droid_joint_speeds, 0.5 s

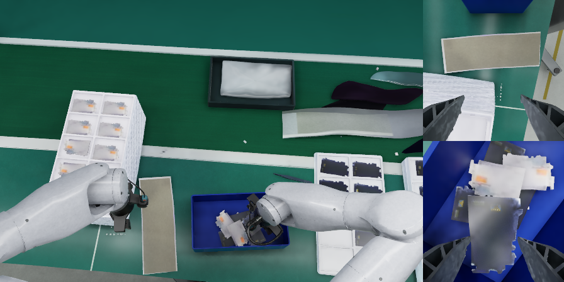R joints 16 -46 -53 -118 17 21 36, 296 -144 71, 3 12 -99, 78 62 10, 54. L joints -67 -37 76 -130 -51 41 -47, 279 240 234, 0 0 -100, -100 -6 0, 67. Camera 74 -14 1277, 37 2 -93, 3 -100 -1

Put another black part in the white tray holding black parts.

[0.80, 0.60, -0.06, -0.26, 0.01, -0.11, 0.76, 0.48, 0.00, 0.00, 0.00, 0.00, 0.00, 0.00, 0.00, 0.18]
